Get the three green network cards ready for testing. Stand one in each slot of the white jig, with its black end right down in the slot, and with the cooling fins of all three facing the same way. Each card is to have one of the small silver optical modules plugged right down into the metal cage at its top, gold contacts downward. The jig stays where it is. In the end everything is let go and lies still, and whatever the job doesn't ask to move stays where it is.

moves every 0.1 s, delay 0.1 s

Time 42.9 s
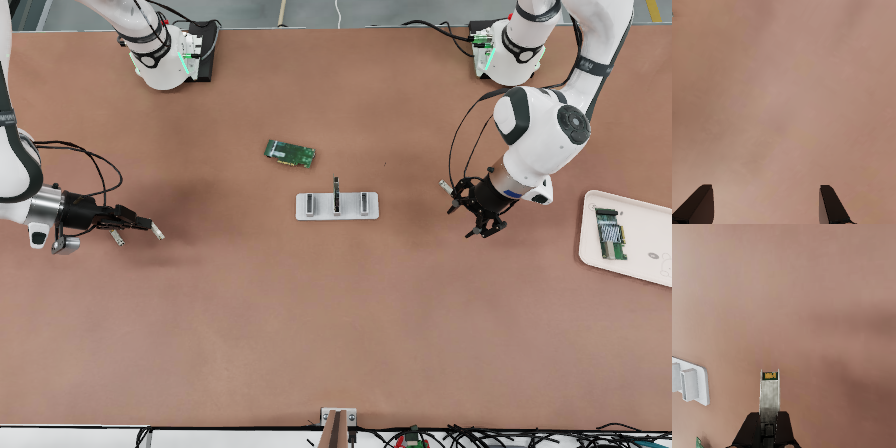C570 R382726329567574505426568501013e359605420 L568732329473595484553502415066e613599428

R537483500515508506490 L548494497510488488500
R537483500514508506490 L549495496511487488500
R538483500514508507490 L550496496511487488500
R538484501514509507490 L551497495511486488500
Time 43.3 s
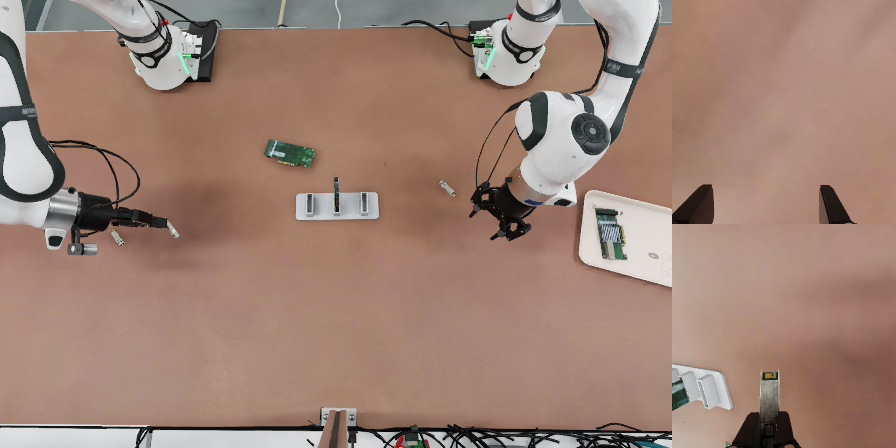C570 R391724329565575510425564516013e362605420 L580731328483598490561502421066e614599428

R528486501509506505490 L538500496508489490500
R527487501509506505490 L539502495508489490500
R528487502509507506490 L542504495509489490500
R532485502511508507490 L549504494510487489500
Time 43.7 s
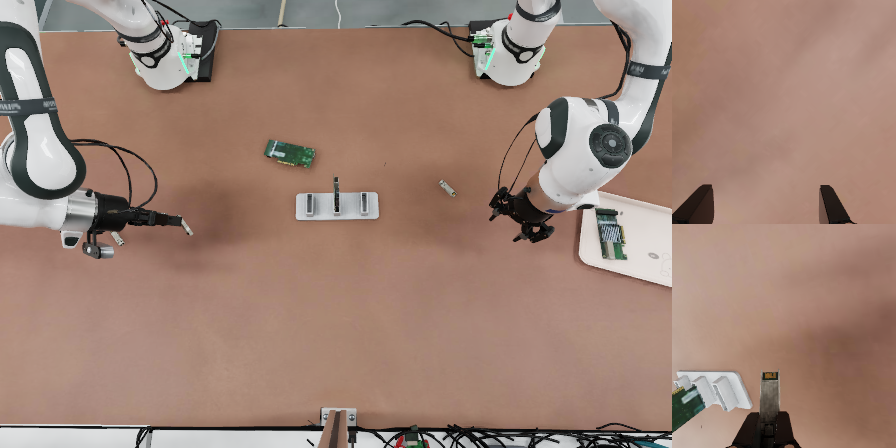C570 R401721329563576515424558529013e365604421 L592730326491600496569503428066e615599427

R528486502509506506490 L542503494508489490500
R531486502508507507490 L544503494508489491500
R532486503509508507490 L547504495509488491500
R535486504510509508490 L554504495510487490500
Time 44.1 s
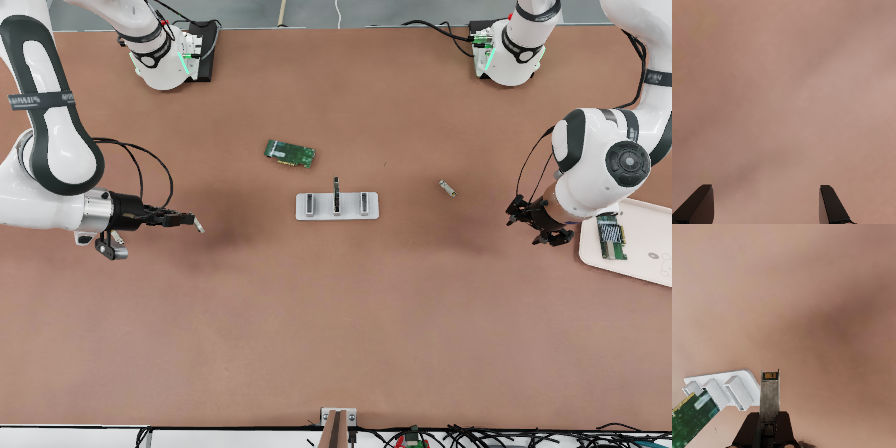C570 R409719330561577518424550541013e368604421 L603731324498600502576503435066e615601424

R529487503507507507490 L547503495508489491500
R530487503507507508490 L548503495508488491500
R531487503508509508490 L550503497508487491500
R535486503509510509490 L555503497509486491500
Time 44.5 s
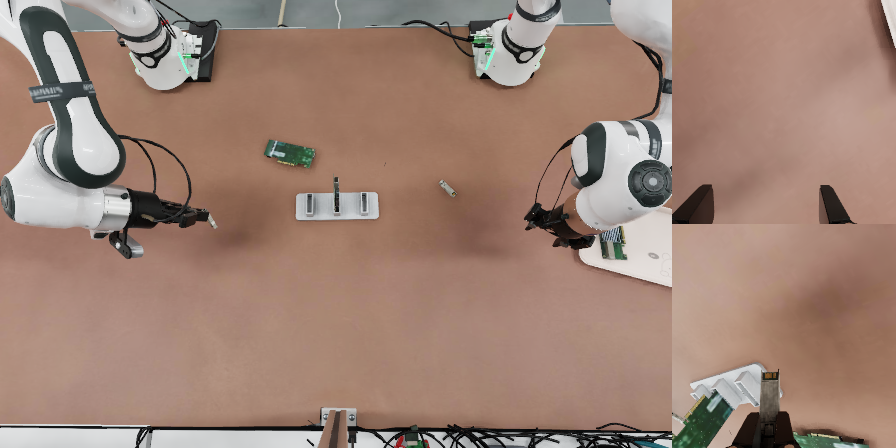C570 R419716332558579521425540553013e371604422 L616732322502599510583504444066e616604419

R529488502506508507490 L547502498508488492500
R531488503506508507490 L549502498508488493500e499514482
R531488503506510508490 L551503499508487493500e499515481
R535488504507511509490 L554504499508486493500
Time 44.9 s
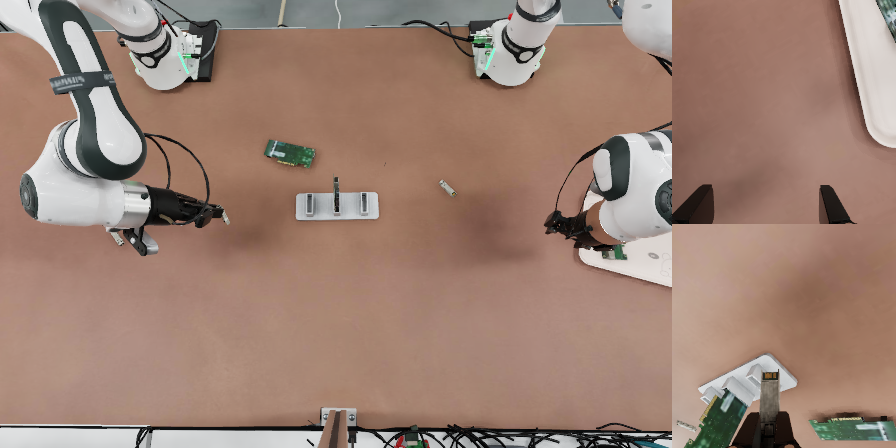C570 R427714333555580524428530563013e374604423 L629733321505598516588503453066e617607415

R530489503505509508490 L541503499507488495500
R532489503504509508490 L540504499506487496500
R532489503504510509490 L542505500506486496500
R536489503505512509490 L549506501507484496500
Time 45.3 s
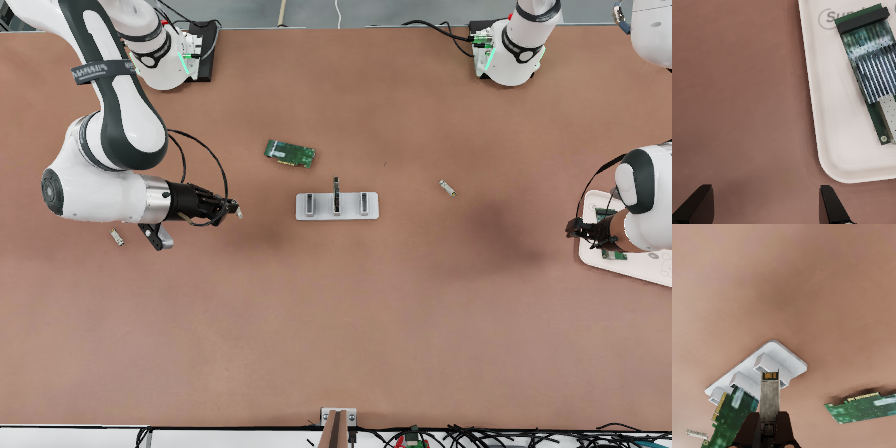C570 R436712335552581526433520572013e376604424 L641734320507597522592502461066e618611410

R530490501503510508490 L542505502506487497500
R532490501503510508490 L544506502506486497500e504518482
R533491502503511508490 L544507503505486498500e504520481
R537491503503513509490 L549508503505485497500
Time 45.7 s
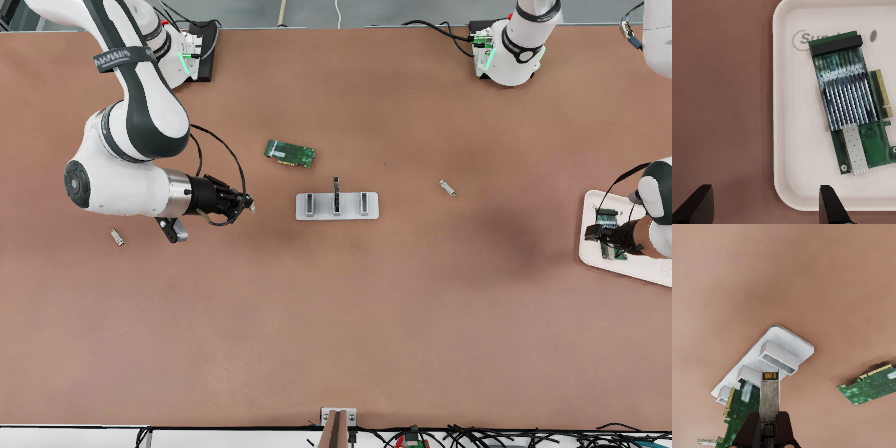C570 R445710338549583527440510579013e379604425 L653736320506596526596502472066e620615406

R532493501502510507490 L540507503505489498500
R534493502502511507490 L539512505505489498500
R535492503502513508490 L539517506504489499500
R539492504503514509490 L544522508504487499500
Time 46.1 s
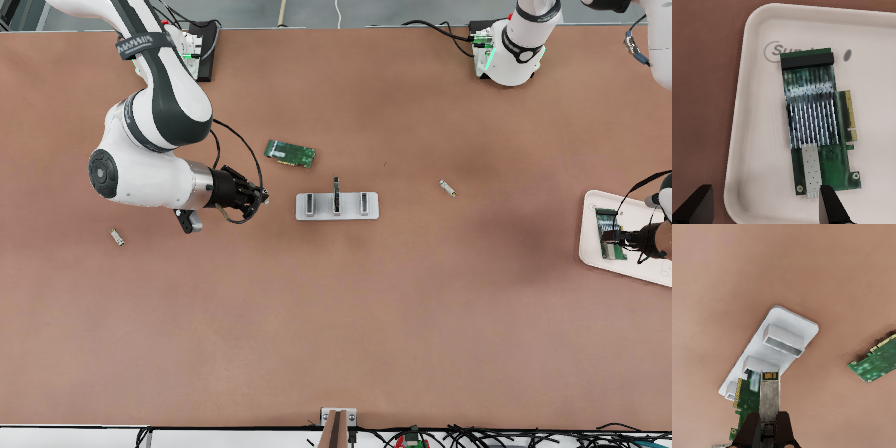C570 R453708340546584527448501586013e382604426 L664739320505596528598501482066e622620402

R532494502501511507490 L536517507503490499500e507520485
R536494503501512507490 L525510506503493499500e502516489
R540494504502515508490 L513503504503496499500
R540495504502514508490 L506498503503498499500
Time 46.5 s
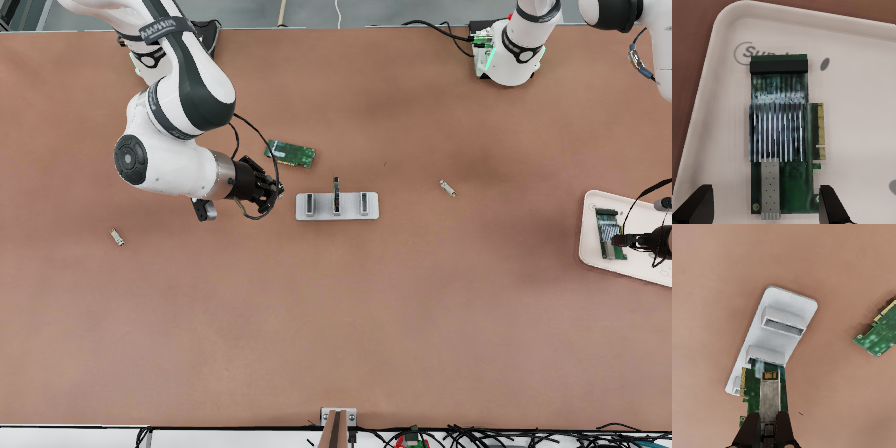C570 R461706343544586526458494590013e384604427 L672745322502596529599501490066e624624398

R545495507502516508490 L504496504503498499500
R548496507502517507490e513504502 L505496506503498499500
R544498505501516507490e512505500 L506497506502498499500
R546499507502517506490 L504499504e493504498
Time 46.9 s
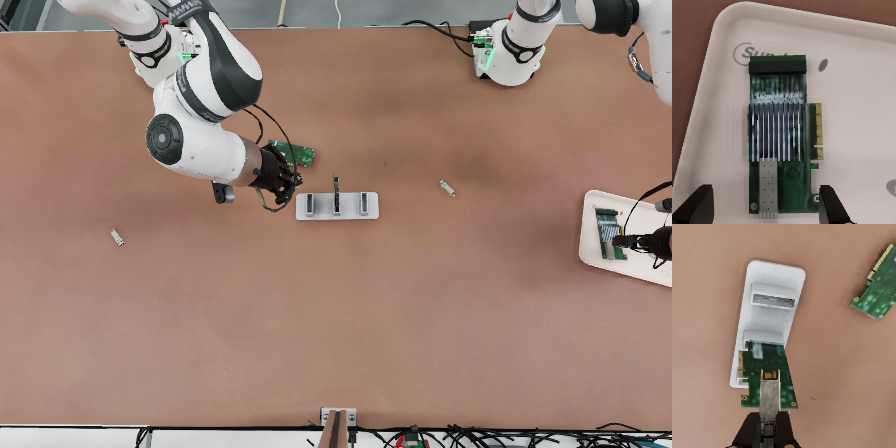C570 R472704347541588524473486595013e387604429 L673745321502595530600501490066e624625397

R545500506502517506490 L502501503e492504497
R544501505501516505490
R534501501499511504490
R531504500499509503490
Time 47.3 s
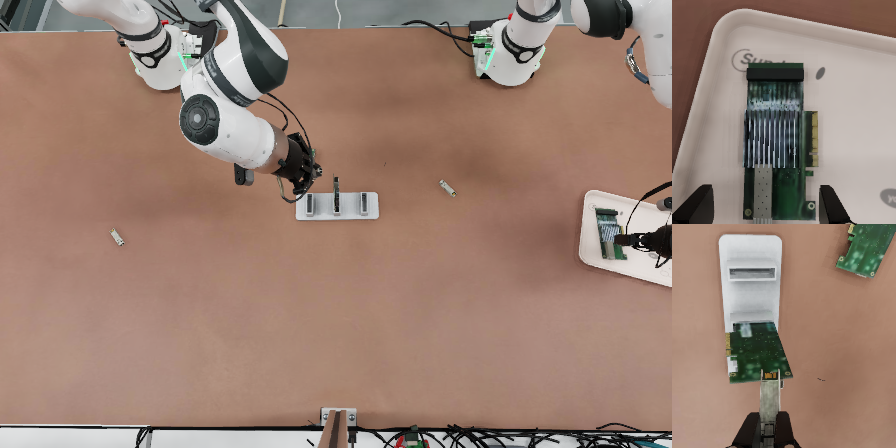C570 R484703352540589522491480598013e391605430 L674744322503595531600500492066e622626397

R527506499499509502490
R525507499499509502490 L502498500
R525507499498508502490 L501498500
R523506499498506502490 Le495502499
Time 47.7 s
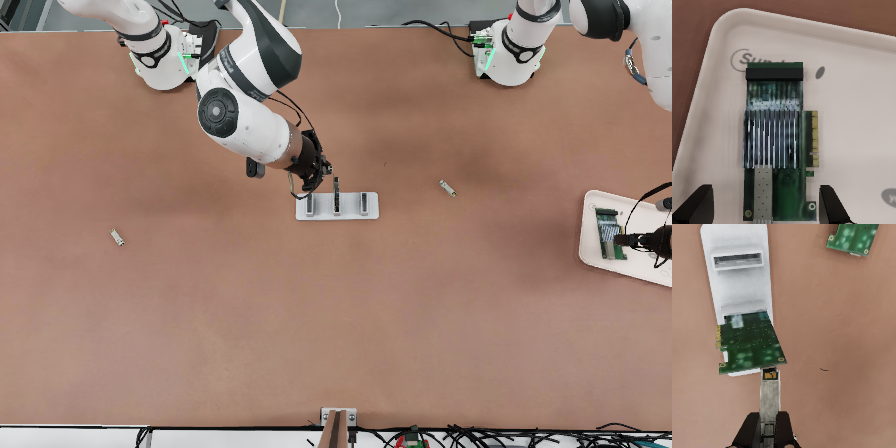C570 R489705354539590520500478598013e393606431 L674744322503595531600500492066e621627397

R522504499498505502490 Le494503498
R521503498498505501490
R520503498497505501490
R520504498497505501490 L499502501
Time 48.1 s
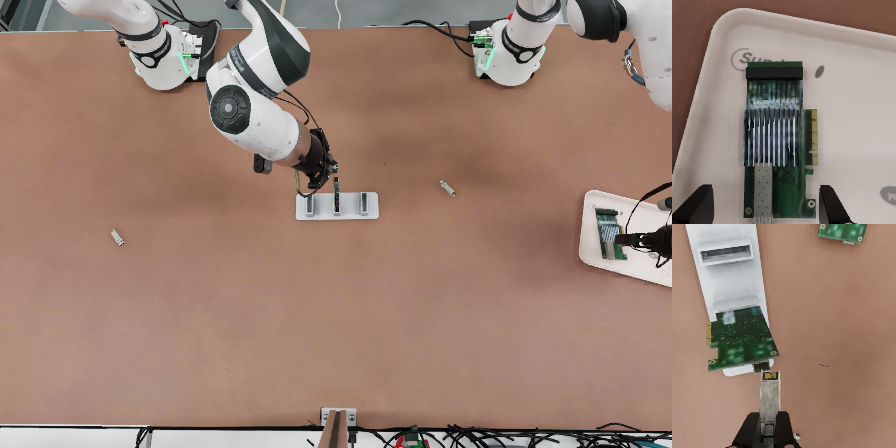C570 R491706355539590520504477597013e394607431 L674744322502595531600500492066e621627397

R518503498497504501490
R516502497497503501490
R514501496497502501490
R512500495497502500490
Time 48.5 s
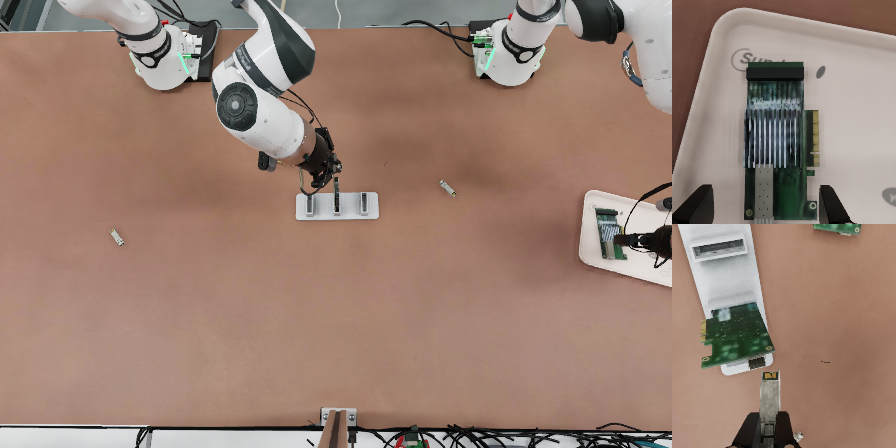C570 R494707356539590519507476597013e395607431 L674744322503595531600500492066e620627396

R512500494497502500490
R512500495497502500490
R511500496
R508501498
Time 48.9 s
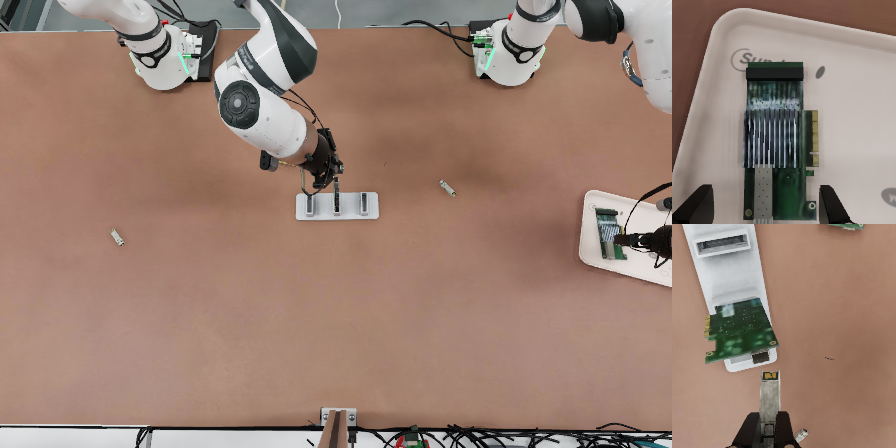C570 R495707355539591517508478597013e396607431 L674744322503595531600500492066e620627396

R504501499
hold
hold
R498499499
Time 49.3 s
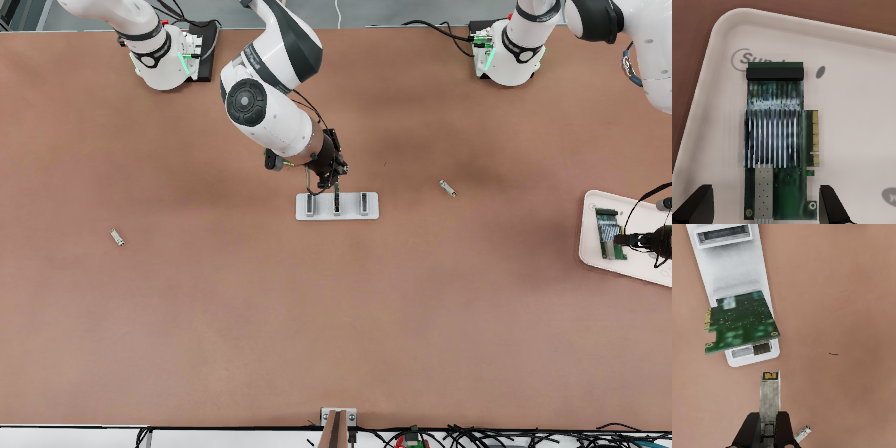C570 R497708355539591516509479597013e397608431 L674744322503595531600500492066e620627396

R498499500
R498499500
R498499500
R498499500
R498499500
R498499500
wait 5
R498504502
R496508503
R495511504
R495513504
R496513503
R498512502
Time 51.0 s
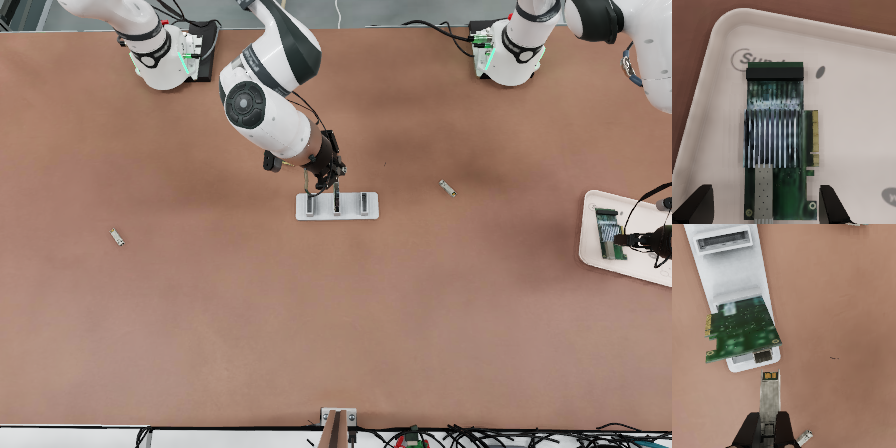C570 R496709355538591516510479597013e397608430 L674744322503595531600500492066e620627396

R499511502
R500511502
R501511501
R501511501
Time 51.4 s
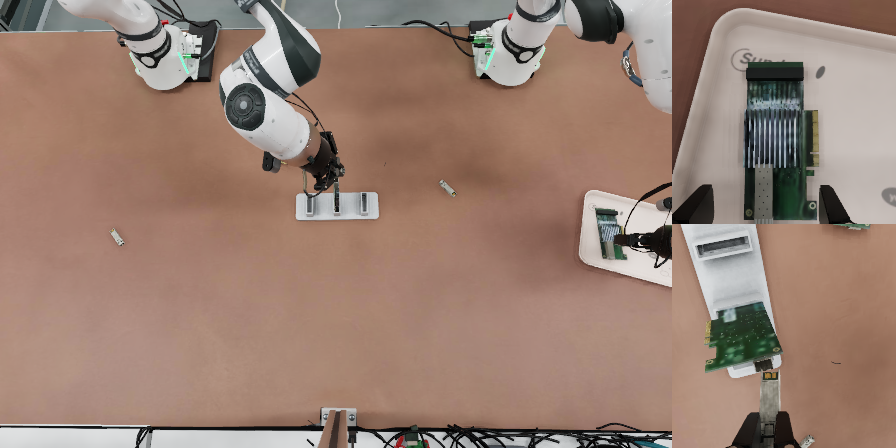C570 R495711355538591516510479597013e397608430 L674744322503595531600500492066e620627396

R502510501
R502509502
R502508502
R502507502
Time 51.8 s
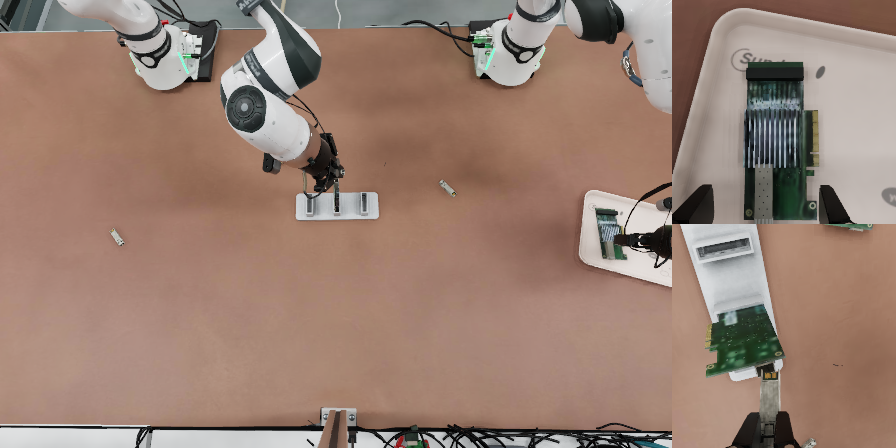C570 R495712355538591516511479597013e397608430 L674744322503595531600500492066e620627396

R502506502
R502506502
R502505502
R502503501
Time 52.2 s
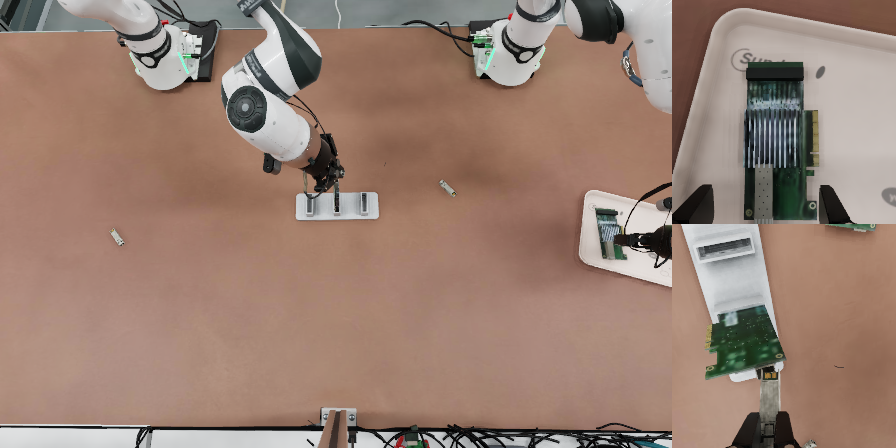C570 R495713355538591516510479597013e397609430 L674744322503595531600500492066e620627396

R502501501
hold
hold
hold
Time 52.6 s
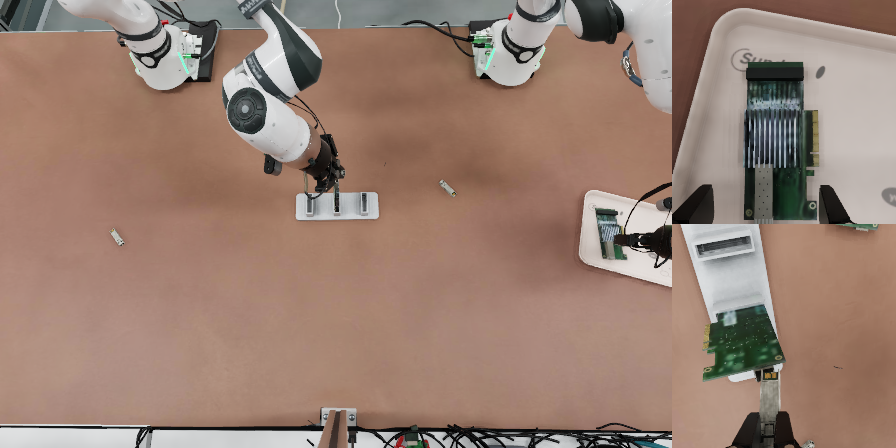C570 R495714356538591516509479597013e397609430 L674744322503595531600500492066e620627396

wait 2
R501500499
R502500498
R503500497
R504500495
R504500494
R505501493
R506501493
R507501493
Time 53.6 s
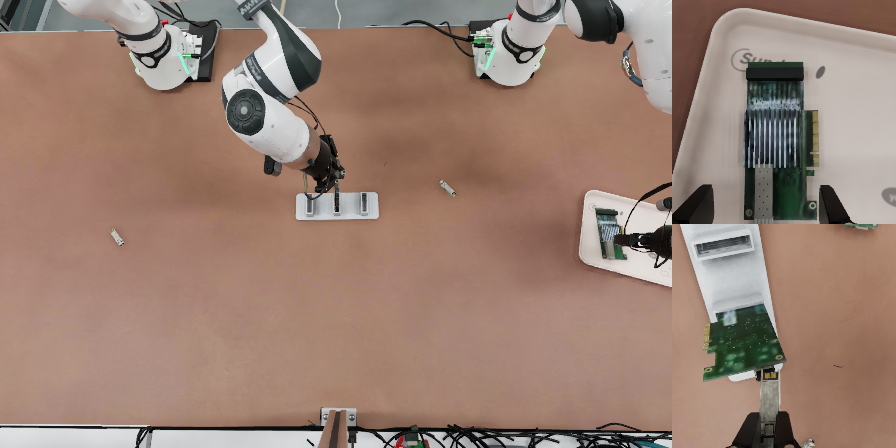C570 R495714355539591516509479597013e397609430 L674744322503595531600500492066e620627396

R506502494
R505502494499499499490
R504504495499499498490
R502505496498499497490
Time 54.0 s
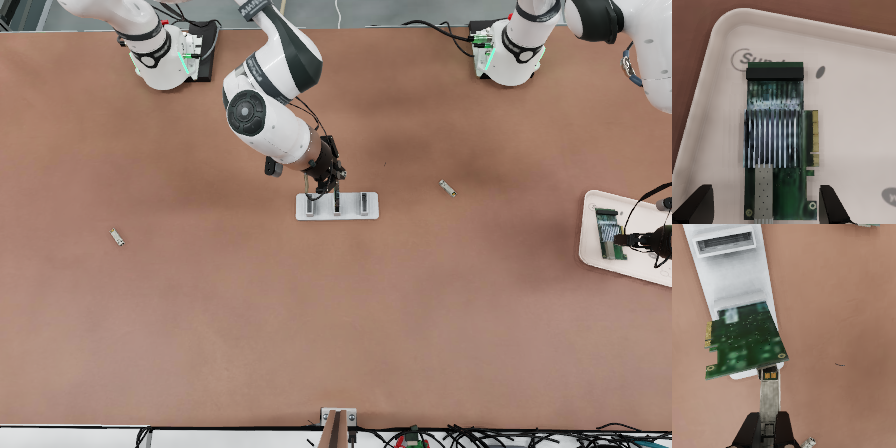C570 R496714355539591516509479597013e398609429 L674744322503595531600500492066e620627396

R501504498
R500503499
hold
hold
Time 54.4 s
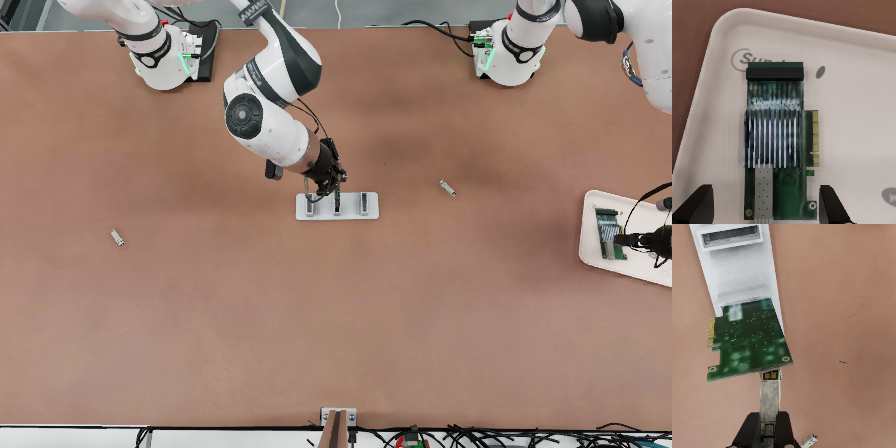C570 R496715354541590515508480598013e398609429 L674744322503595531600500492066e620627396

hold
R499500501498499497490 L501510511
R497500502496499494490 L502521521
R496500503497499495490 L501521520
R493500505497499495490 L501528519
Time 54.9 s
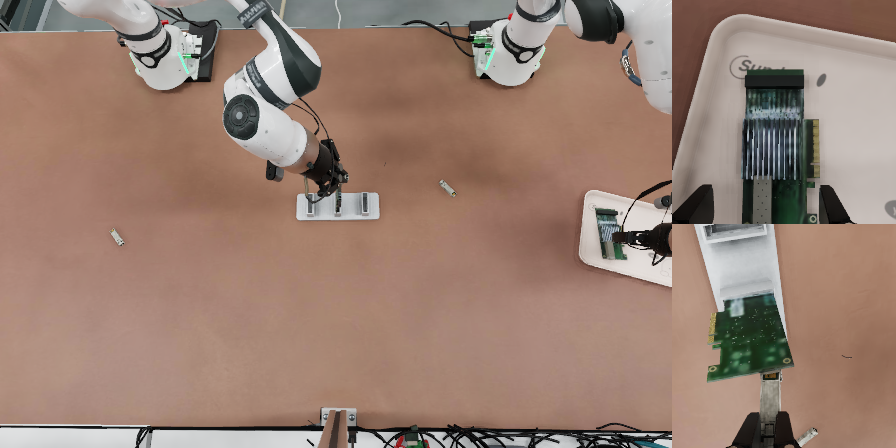C570 R497716353545588513506482598013e397609429 L674747326502595532600501492066e620627396

R491500506496499496490 L499530514
R491500507497499496490 L498529510
R490500507496499495490 L499525506
R490501508496499494490 L501521502
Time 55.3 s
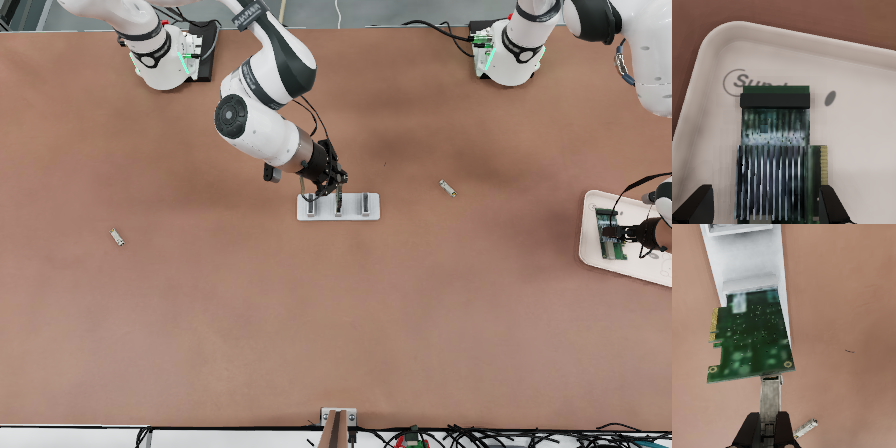C570 R497716353550586511504485599013e396608430 L674755331501595532600501493066e619627396

R489502508495499493490 L503517499
R489502509495499492490 L504515497
R489502509494499492490 L504513496
R489502509494499492490 L504511496
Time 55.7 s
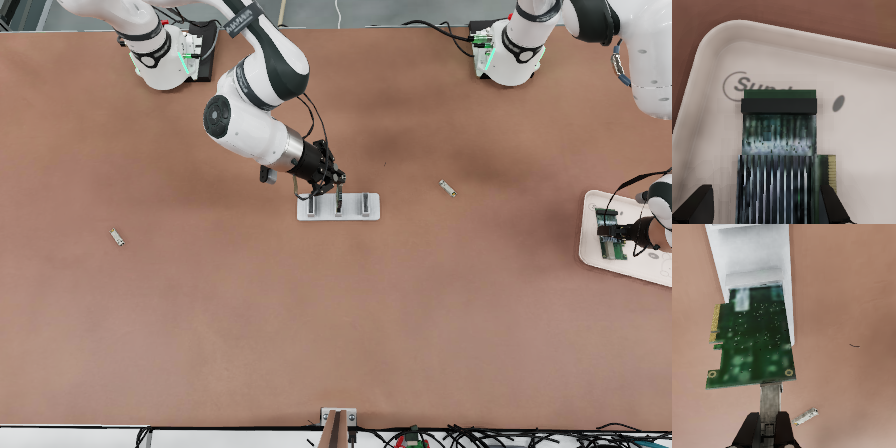C570 R496717354556582508503489599013e394607430 L673757332501595532600502493066e619628396

R489501509495499493490 L504510496
R490499509495499493490 L504509496
R492498508495499493490 L504509495
R493498507495499493490 L504509495e495509495
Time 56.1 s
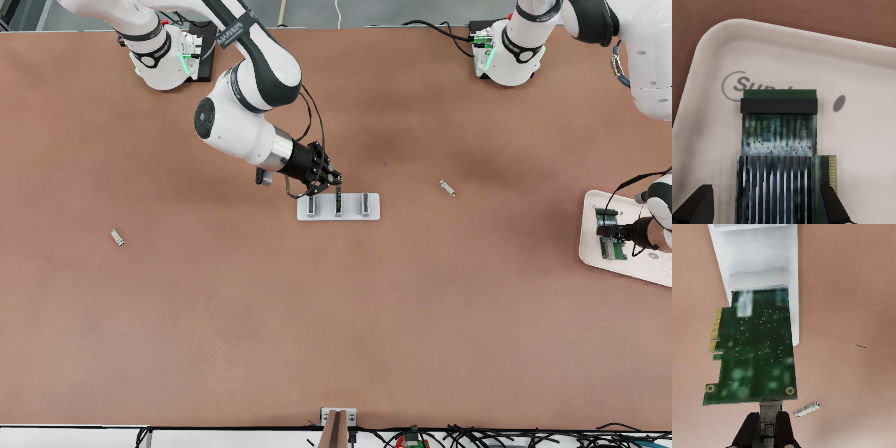C570 R494721355564577503502495600013e392606430 L673758332501595532600501493066e619628396

R494499507496499494490 L504508496e495509495
R495499507497499494490 L504505498
R497498506497499495490 L504502498
R498498505498499496490 L502498497
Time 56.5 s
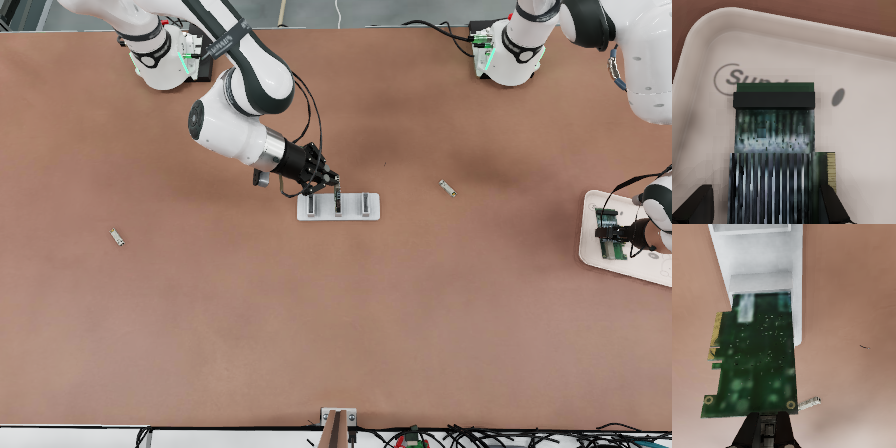C570 R493723356569572500501499600013e391606429 L674761332502595531600501492066e618629395

R499496504498499498490 L501497497
R499496504 L500497497
R499496504
R499496504
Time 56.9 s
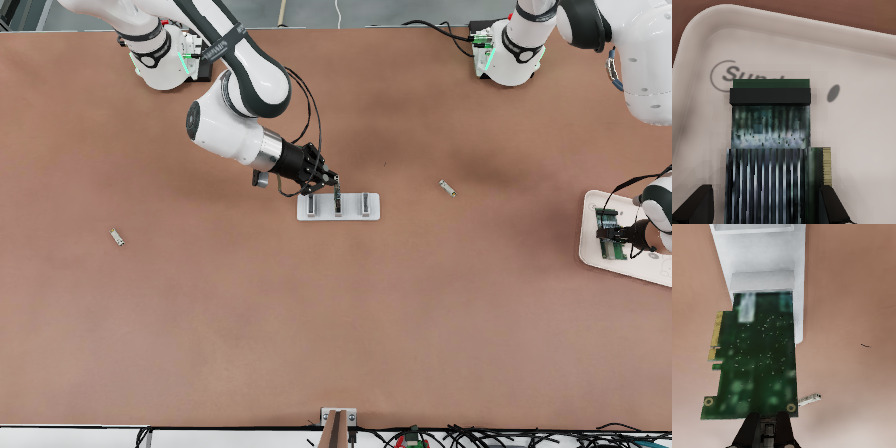C570 R492723356571571499501500600013e391606429 L674760331503595531600500491066e618630395

R499496504
R499496504
R499496503
R499496503
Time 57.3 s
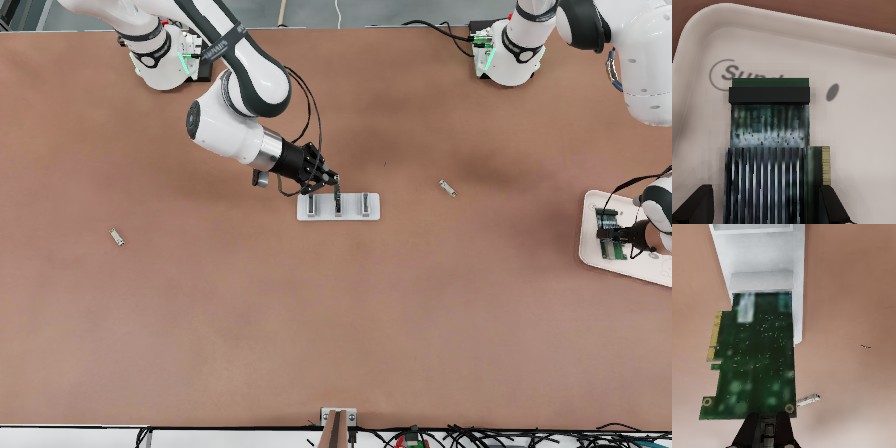C570 R492724356571571499500501600013e391606429 L674760331503595531600500492066e617630395

R500496501
R500496500
R501497500
R501498500
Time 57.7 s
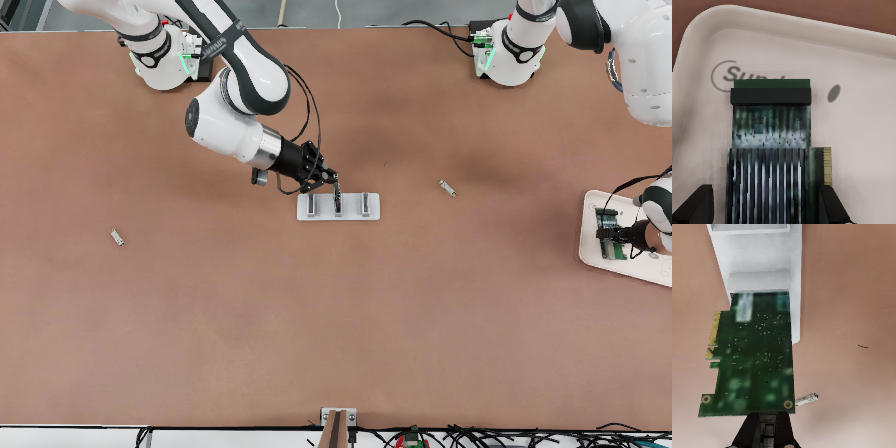C570 R492723357571571499500501600013e390605430 L674760331503595531600500492066e617630395

hold
hold
hold
R501500500501500500515 L500500500500500500460
R501500500501500500515 L500500500500500500460
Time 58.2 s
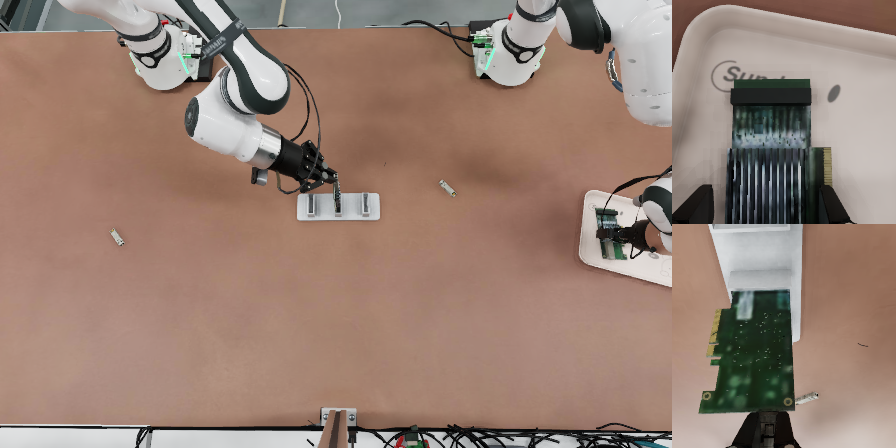C570 R492722357571571499500501600013e390605430 L674760331503595531600500492065e617630395

R501500500501500500515 L500500500500500500460
R501500500501500500508 L500500500500500500460
L500500501500500500460
L500500501500500500460
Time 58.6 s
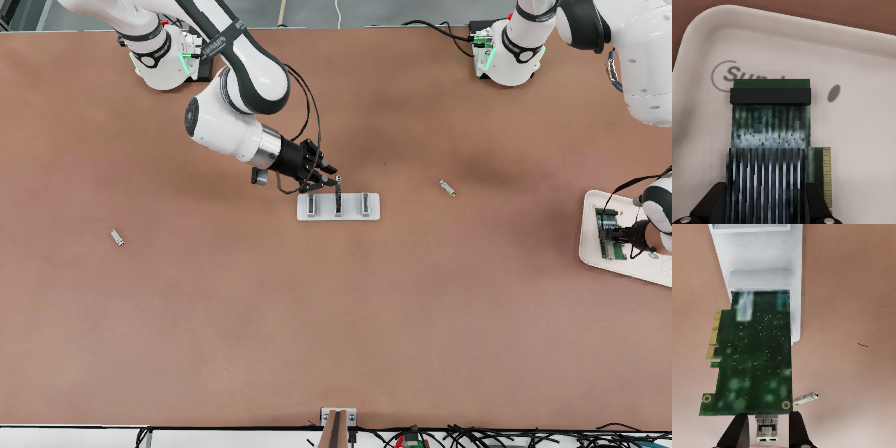C570 R492722357571571499500501600027e390605430 L674760331503595531600500492049e617630395

hold
hold
hold
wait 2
L500497501
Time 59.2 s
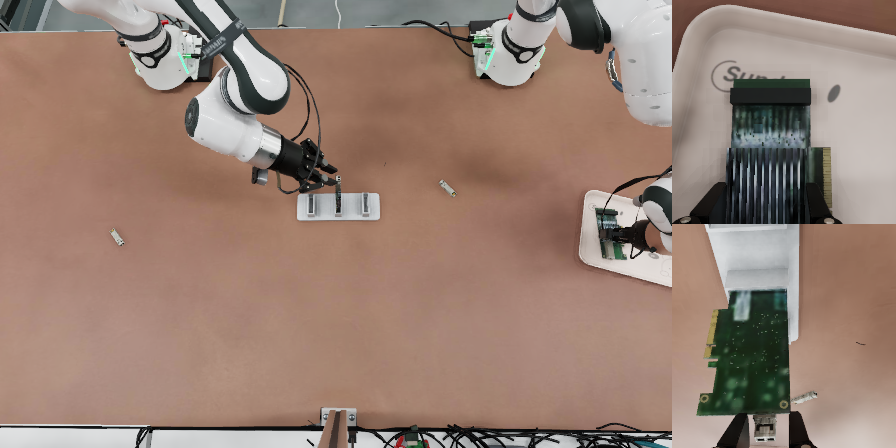C570 R492722357571571500500500600027e390605430 L674760331503595531600500492049e617630395

L500495501
R497497498 L500486500
R494494499 L500478500
R489490499 L488469502498503501490
R485486499 L476462503496505501490
R482485501 L465459507494508502490
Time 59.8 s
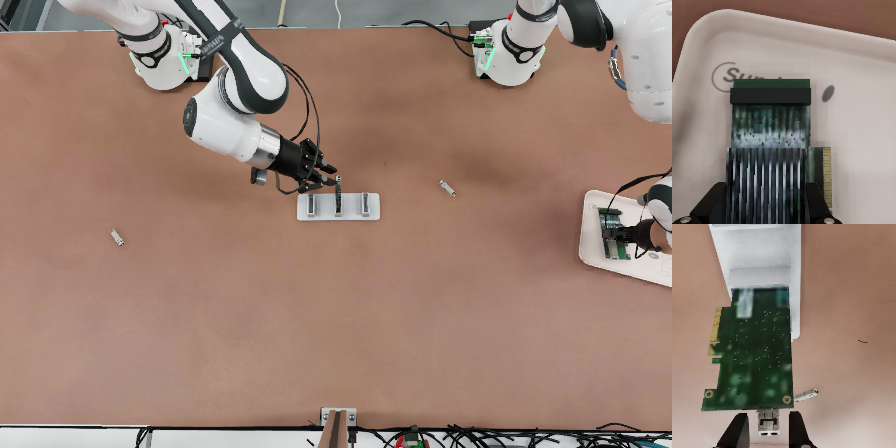C570 R492721356571570500501500600027e389604431 L674757330502595530600500491049e617628396

R482481507500503499540 L456462513493510502490
R483479512501506498540 L453468517491511502490
R485476515502509497540 L451473519490512502490
R489481514501508497539 L464481519492509502490
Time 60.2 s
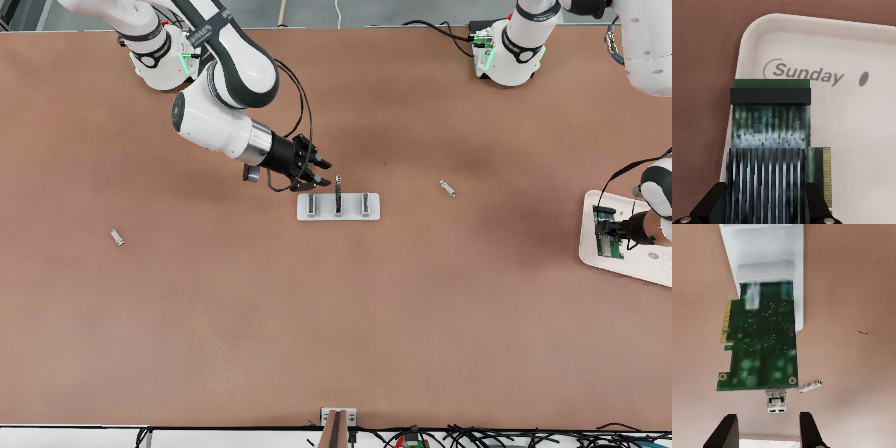C570 R488715356572569498503499600047e387602434 L663747329502597523598502483049e613619404

R491494518498509501526 L464483519492509502490
R492507522495510504513 L463483517492510503490
R494517526492512507500 L458482516490512503490
R495516523493508507500 L466484514492510502490
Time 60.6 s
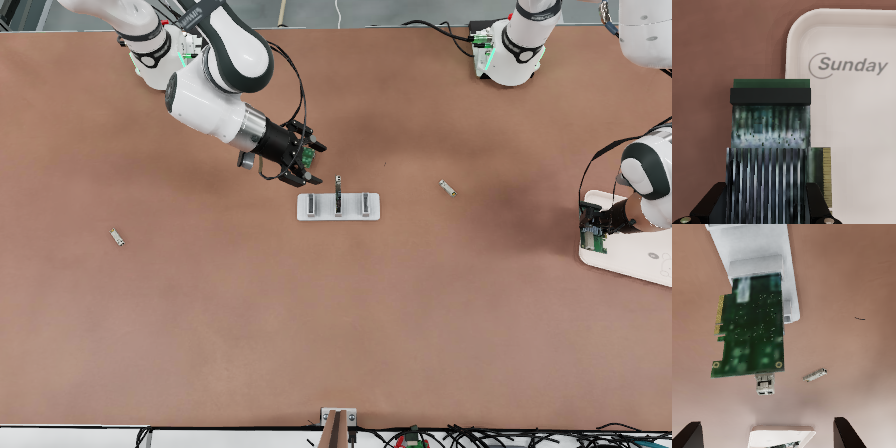C570 R487713359572569491513499599079e385599439 L651744332501599515597503474049e611610412

R492516522493506510500 L462484515492510503490
R489514519494505513500 L460483514491511504490
R487515518494506515500 L455483514490512504490
R490512516495504512500 L463485513492510504490
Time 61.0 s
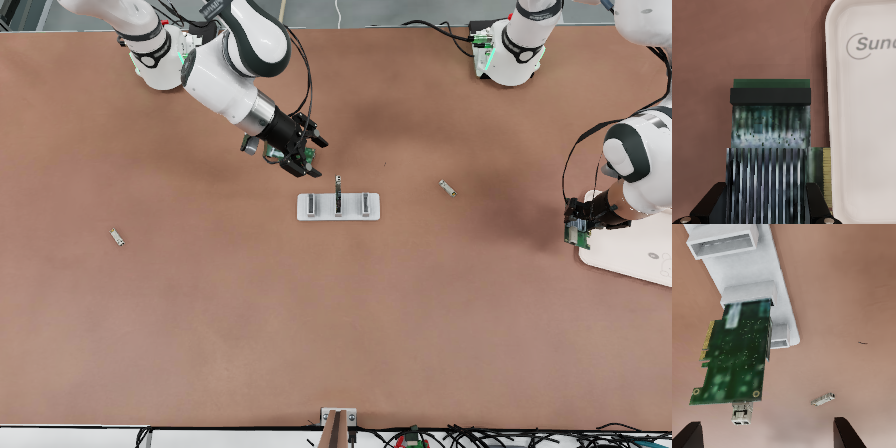C570 R486718365565574483519506598079e387599441 L641741333499600508594504465049e611605420

R490512518496503513500 L460485513492510504490
R488513516497503515500 L458485513491511505490
R486513516498504516500 L453484513490512506490
R487511514498504512500 L463486512492510505490
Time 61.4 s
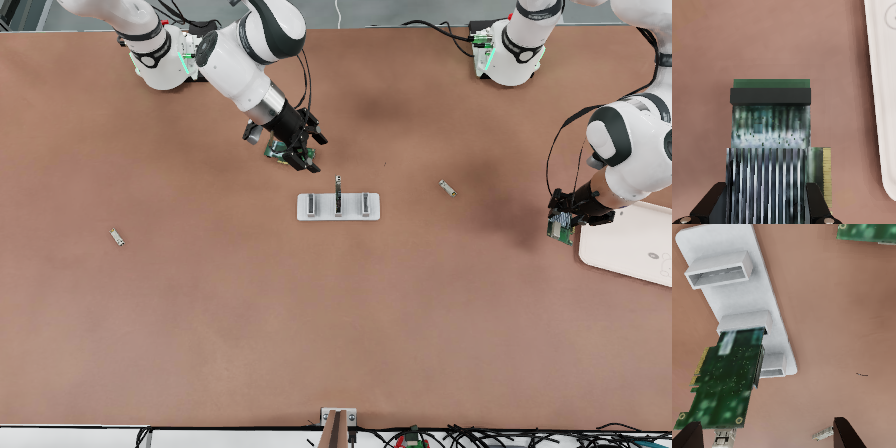C570 R485721369554582480520511597079e389599444 L630738335496600502590505456049e613600427

R489506511497503508500 L474488510494507504490
R488504511497502509500 L472488509493507504490
R487505511498502512500 L463487509492509505490
R486508516500503514500 L451486510490511507490
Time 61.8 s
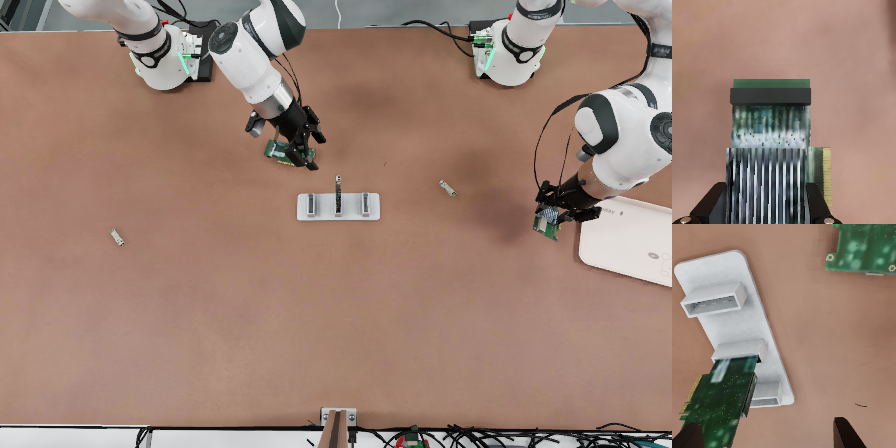C570 R483725372543587478522514597079e390599446 L622736337492600497586505449049e615598431

R489506517501502510500 L457487510492509507490
R491505517502502510500 L456486511492510508490
R490506516502501512500 L456485511491510508490
R489507516503502514500 L451484511490511509490
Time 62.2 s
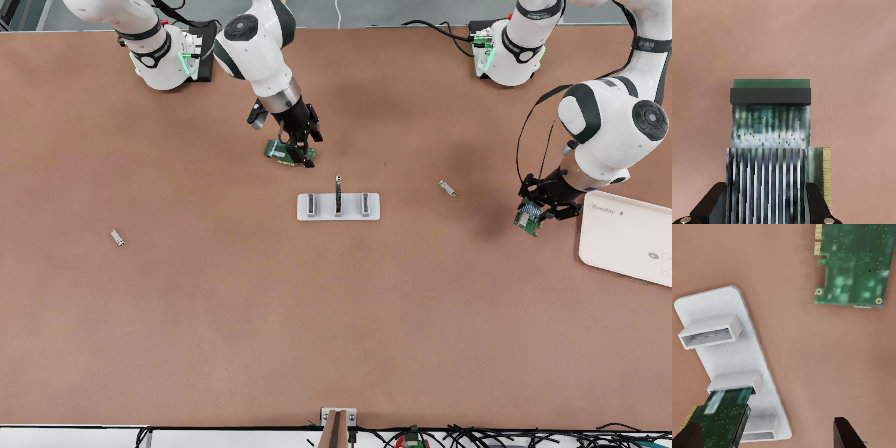C570 R480728376531593478523515596079e392598449 L610735338486599492580506440049e616596435

R494503512502501510500 L460486511492509507490
R498502511503500510500 L459487512492509508490
R498504510504500511500 L457486511492510508490
R496507510504501514500 L452486511491511509490
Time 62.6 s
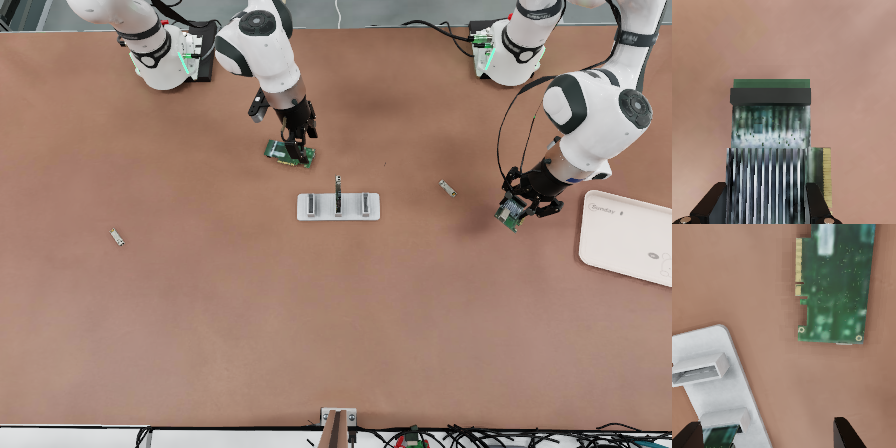C570 R476731380518597481524514596079e392598451 L598733339479597488573508432049e616595438

R500505506502500510500e517506510 L462487510493508507490
R501508505503500511500e523509510 L461487511493509507490
R501512506504501512500 L459487511493510508490
R503516508506501513500 L453486511492511509490
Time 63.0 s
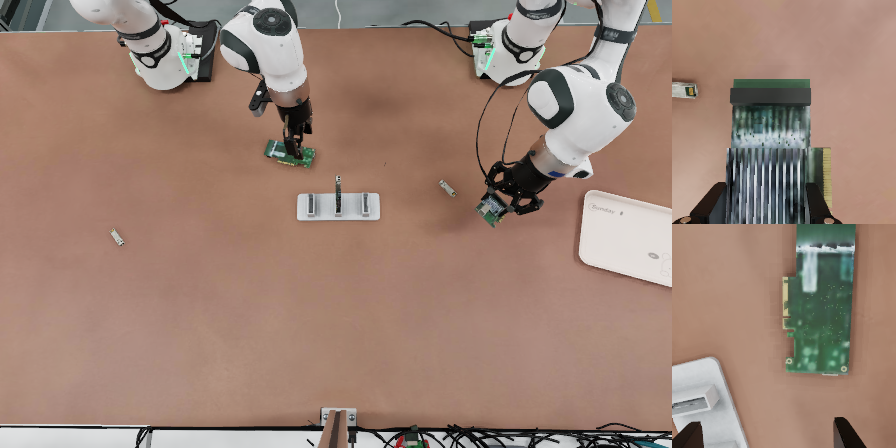C570 R472732384505599487524512596079e393598453 L586731341470594485566509425049e615594440

R507514503504501510500 L463487510493508507490
R507516503504501510500 L462487510493508507490
R505518505506501510500e536519508 L460487509493509508490
R504520509508502512500e539522509 L454486510493511509490
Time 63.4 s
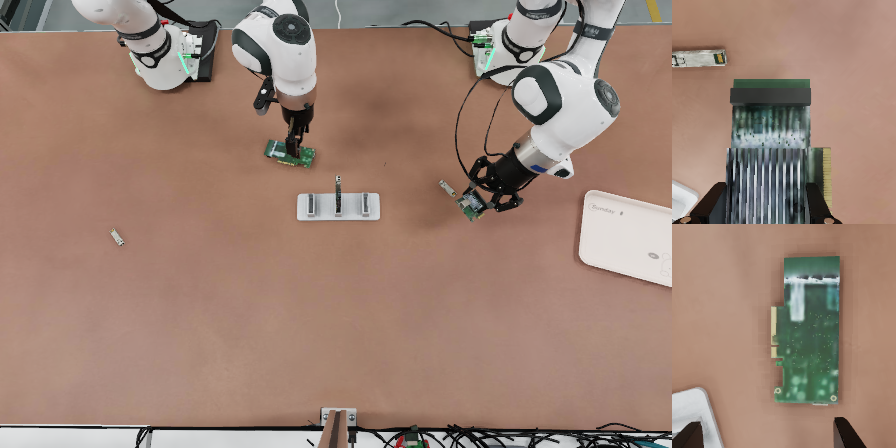C570 R469735387493600493525509596079e398600454 L574730343461591484557510419049e614594440

R507516505505500509500 L464487507494508507490
R507520504506498509500 L461487506495509507490
R505525505507498509500 L458487506495510508490
R502530507509498509500 L452488507495511510490
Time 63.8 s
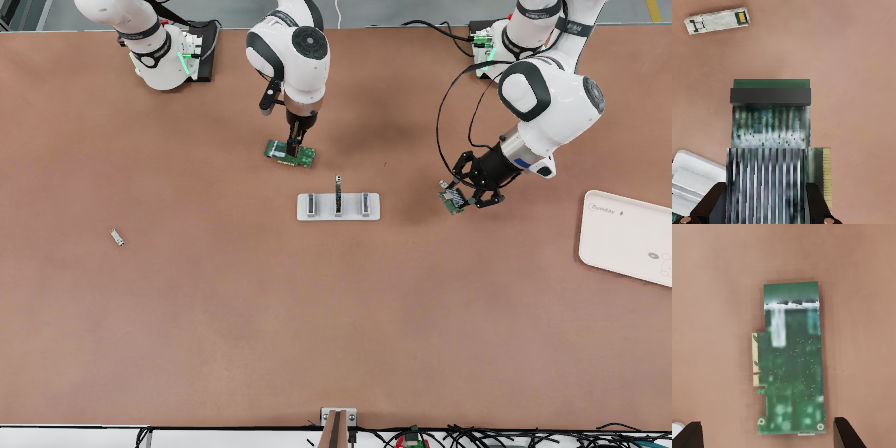C570 R467739390482598500528505596079e405604455 L563728345453587483548509413049e612594441

R505526503507498507500e536527505 L462491505496509507490
R508519499505497503500e530523507 L461494504497509507490
R510512496502497501500 L458497504497510507490
R511506496501496500500 L452497504496511509490
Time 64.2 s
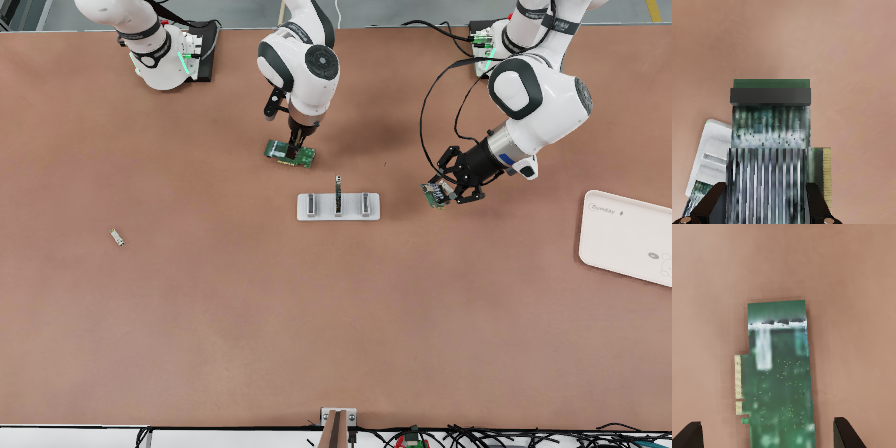C570 R465745392474596507530501595079e412609455 L552725348444582485538510408049e611595441

R512504498501496499500 L462500502497508506490
R512503499501496498500 L461501503497509506490
R509503498500497499500e513510511 L458501504498510507490
R505504498e512509512 L452500505498511509490
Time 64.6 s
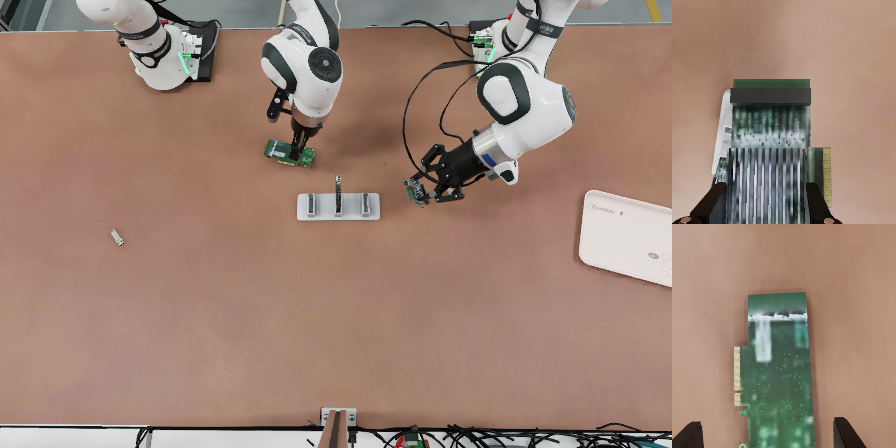C570 R467745392475597508528500596079e414611457 L540724349436576489528510404049e607596439

R502504498 L462501502498508507490
R501503499 L461503502498508507490
R499502499 L458504504498509507490
R498500499 L455504505498510508490
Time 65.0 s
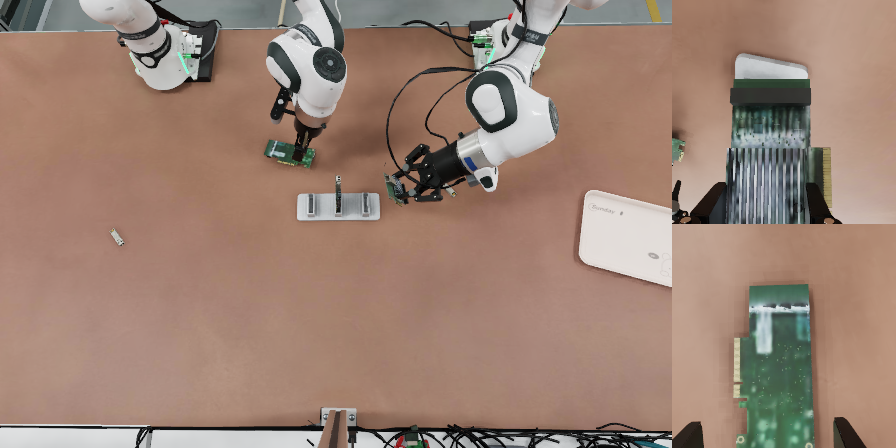C570 R468747392474596506526501596079e417613460 L528724351429570494517510402049e603598436

R498498500e502501506 L462504503499508506490
R499498501e502501507 L467507502499507505490
R499498501 L472509501500505505490
R499500502 L475510501500505504490
